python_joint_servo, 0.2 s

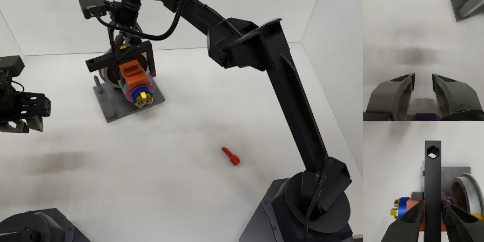R joints 32 45 -49 25 87 -75, 442 91 246, -14 44 -89, 95 30 0, 20. L joints 2 -21 46 0 56 2, 258 297 206, 16 1 -99, -2 -100 -1, 27. Camera -119 -3 715, 56 -8 -83, -15 -99 -1
right.servo_j([0.554, 0.792, -0.851, 0.436, 1.514, -1.314])
right.gripper.move(0.020)
left.servo_j([0.039, -0.364, 0.796, -0.005, 0.969, 0.040])
left.gripper.move(0.027)

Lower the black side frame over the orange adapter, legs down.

right.servo_j([0.558, 0.799, -0.830, 0.440, 1.493, -1.321])
right.gripper.move(0.000)
left.gripper.move(0.028)
